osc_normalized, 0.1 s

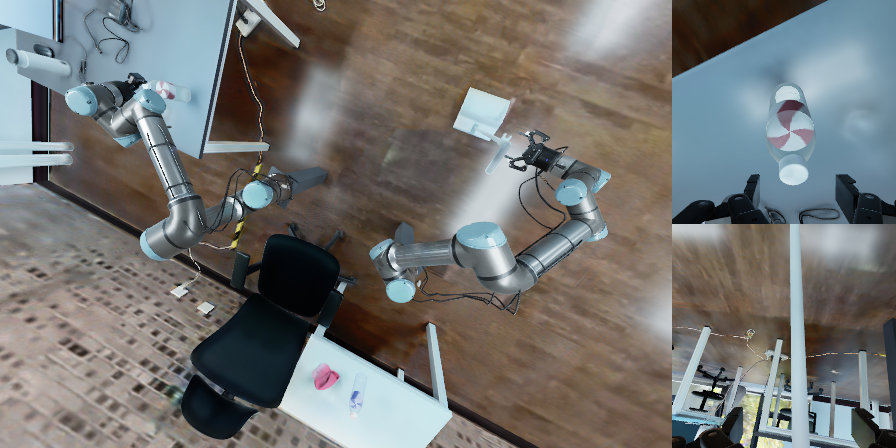R 700 -392 710, -5 89 -46, -98 -13 -15, 88. L 160 930 1033, 11 41 -91, -96 27 0, 65. Camera 493 -72 1954, -36 7 -93, 49 -83 -25

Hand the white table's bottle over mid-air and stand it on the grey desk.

[-0.001, 0.001, -0.002, 0.000, 0.000, 0.000, -0.99, 0.000, 0.000, 0.000, 0.000, 0.000, 0.000, -0.49]
